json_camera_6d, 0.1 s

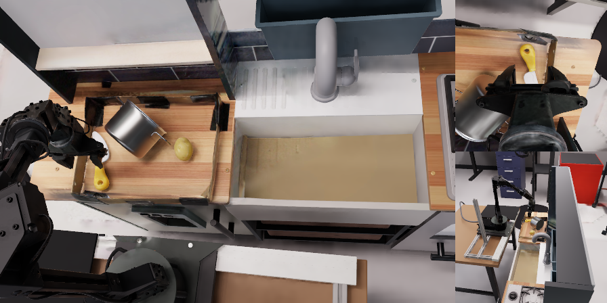R -242 14 724, 7 39 92, -100 4 6, 44. Camera 700, -20 -33 -92
{"arm": {"position": [-0.242, 0.014, 0.724], "rotation": [0.012, 0.918, -0.395, -0.998, 0.038, 0.059], "gripper": 0.044}}

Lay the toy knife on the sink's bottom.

{"arm": {"position": [-0.240, 0.021, 0.732], "rotation": [0.012, 0.911, -0.411, -0.997, 0.043, 0.066], "gripper": 0.044}}
